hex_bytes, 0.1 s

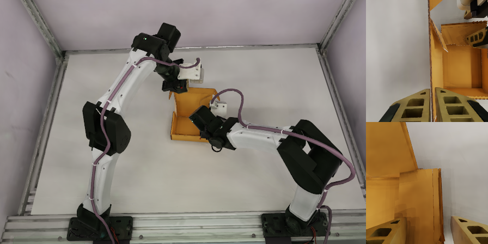R 86 891 472, 3 79 61, 99 4 -10, 40. L -12 764 555, 46 89 5, -9 10 -99, 1. Camera 943, -2 87 48, 100 3 0

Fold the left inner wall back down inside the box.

8077FF7FE800800800910800800800800800800FF9
